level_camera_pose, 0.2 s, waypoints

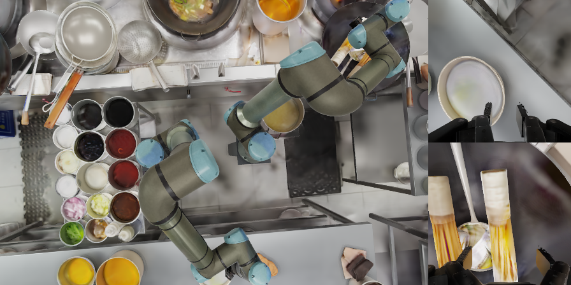R 702 1184 531, 13 98 13, -71 0 70, 81. L 119 1196 -472, -21 95 -23, 63 31 72, 34. Camera 1470, 4 100 4, 100 -4 0
R675796383513598513429500570081 L530799132479595477563531572034

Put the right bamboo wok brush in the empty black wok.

R674785382513598513429500570088
